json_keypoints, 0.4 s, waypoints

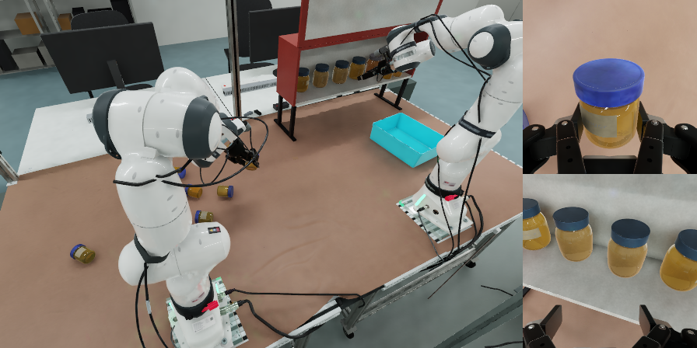R 653 -600 333, 77 23 -60, 31 -95 3, 88. L 383 166 200, -6 -53 -84, -69 -59 42, 53. Camera -399 491 950, 66 -31 -69, -42 -91 1
{"right": {"points": [560.8, -627.6, 405.2, 636.0, -548.5, 331.5, 669.5, -651.4, 334.9]}, "left": {"points": [390.0, 229.5, 301.4, 358.1, 144.1, 215.3, 408.3, 186.9, 184.9]}}

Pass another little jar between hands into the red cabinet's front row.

{"right": {"points": [515.2, -502.4, 418.8, 559.9, -404.9, 342.5, 622.1, -493.4, 342.6]}, "left": {"points": [444.5, 208.5, 322.1, 427.2, 103.9, 263.7, 456.5, 109.9, 252.9]}}
